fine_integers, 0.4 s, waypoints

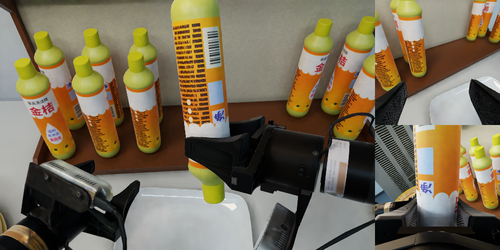R 262 13 269, 43 88 -19, 78 -47 -41, 45. L 286 151 159, 84 -45 -31, -48 -88 0, 76. Camera 22 32 550, 69 0 -72, -1 -100 -1
26250,1305,26904,-17988,-6403,-11227,4544,28591,15125,15919,22581,-5736,16491,7629

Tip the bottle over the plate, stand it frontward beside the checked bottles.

29175,333,28213,-17214,158,-8018,26,28591,15129,15948,22574,-5733,16501,7774
